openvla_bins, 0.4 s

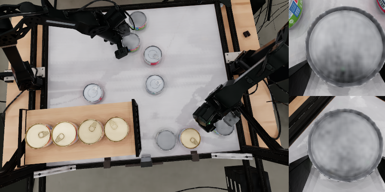R 326 111 755, 38 56 73, -75 65 -11, 79. L -88 -249 822, 44 4 90, 27 95 -17, 78. Camera 789, -1 -18 -98

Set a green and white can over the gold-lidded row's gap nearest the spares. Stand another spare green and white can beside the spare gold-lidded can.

118 129 120 129 131 143 121 123 149 74 128 130 138 117
